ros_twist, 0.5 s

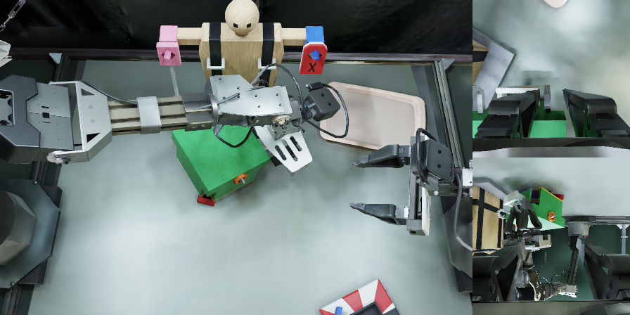R 59 -173 161, 17 86 -47, -98 17 -4, 64. L 161 -44 69, 14 -10 -99, -85 -53 -7, 30. Camera -176 27 808, 40 0 -92, 2 -100 0

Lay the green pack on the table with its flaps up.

right_twist: {linear: {x: 0.000, y: 0.000, z: 0.000}, angular: {x: 0.00, y: 0.00, z: 0.00}}
right_gripper: {position: 0.064}
left_twist: {linear: {x: 0.001, y: 0.000, z: 0.002}, angular: {x: 0.00, y: 0.01, z: -0.01}}
left_gripper: {position: 0.000}
